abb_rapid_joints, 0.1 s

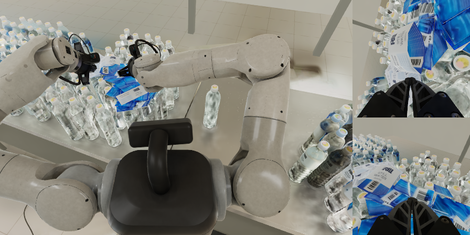R joints -145 76 156 -101 141 1 -46, 523 131 309, 80 40 -46, 44 -90 0, 0. L joints 125 23 -141 -106 -28 34 -49, 519 281 317, 67 -12 -73, -74 -13 -66, 0. Camera -188 -31 844, 63 0 -77, -4 -100 -3
T_ROB_R: MoveAbsJ [-144.7,76.0,156.2,-101.4,141.1,0.8,-46.4], vmax, fine, tool0;
T_ROB_R: g_MoveTo 0.0;
T_ROB_L: MoveAbsJ [124.9,22.7,-140.9,-105.9,-28.0,34.4,-48.9], vmax, fine, tool0;
T_ROB_L: g_MoveTo 0.0;

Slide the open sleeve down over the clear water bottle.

T_ROB_R: MoveAbsJ [-143.9,75.0,156.5,-103.5,141.3,0.4,-47.1], vmax, fine, tool0;
T_ROB_R: g_MoveTo 0.4;
T_ROB_L: MoveAbsJ [123.8,22.1,-140.8,-106.9,-27.6,34.9,-49.5], vmax, fine, tool0;
